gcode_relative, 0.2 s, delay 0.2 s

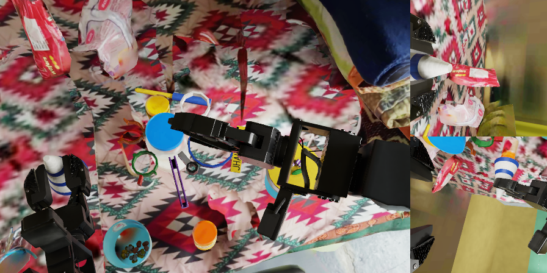R 387 -3 309, 52 83 -21, -8 29 95, 63. L 417 244 179, 95 16 -26, 17 -99 0, 37. Camera 158 6 865, 34 -8 -94, -23 -97 0

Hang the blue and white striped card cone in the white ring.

T1 G91 G1 X0.0 Y0.0 Z0.0 A0.0 B0.0 C0.0 S27.6
T2 G91 G1 X0.2 Y-5.0 Z9.7 A-3.5 B-0.9 C-0.7 S0.0
